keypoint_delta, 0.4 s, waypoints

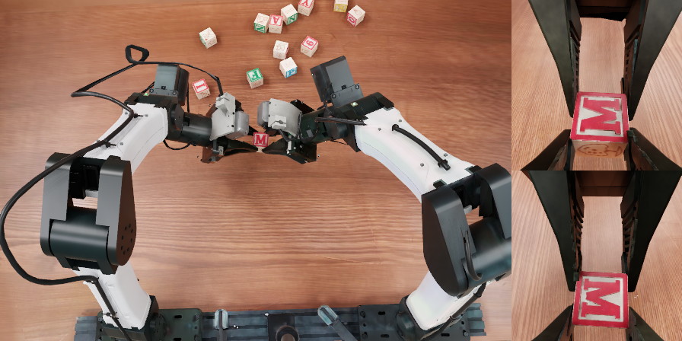R 3 774 310, -75 66 3, 6 2 100, 32. L -31 778 312, 90 44 -4, -3 -2 -100, 29. Camera 905, -3 95 31, 100 3 0

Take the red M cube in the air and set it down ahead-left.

R502499499500500479502501522 L500500500501501529499499471
